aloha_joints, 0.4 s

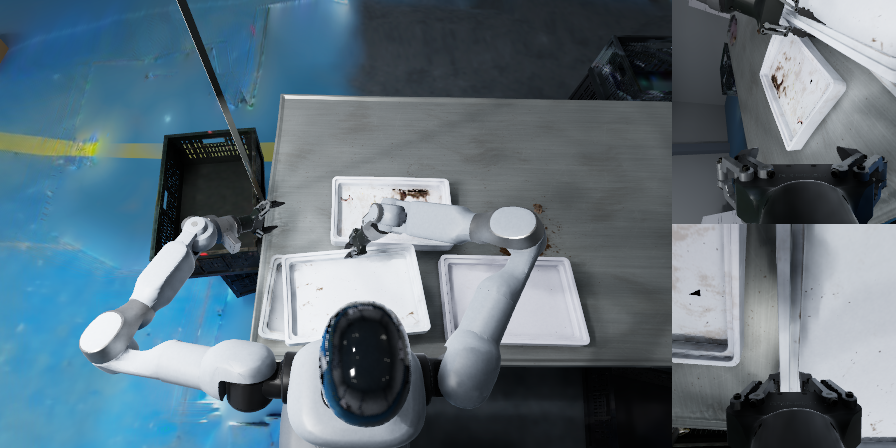R joints 38 64 -97 96 -115 25 33, 438 8 119, -5 41 -91, -99 -11 1, 24. L joints 27 -10 26 -98 10 -30 20, 539 227 212, 49 -71 -50, -41 32 -86, 101. Camera -88 44 1377, 45 0 -89, 1 -100 0
[0.469, -0.181, 0.460, -1.715, 0.167, -0.530, 0.349, 0.99, 0.656, 1.119, -1.694, 1.679, -1.999, 0.433, 0.579, 0.23]

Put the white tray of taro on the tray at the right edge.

[0.469, -0.181, 0.460, -1.715, 0.167, -0.530, 0.349, 1.00, 0.718, 0.968, -1.766, 1.733, -2.075, 0.368, 0.644, 0.00]
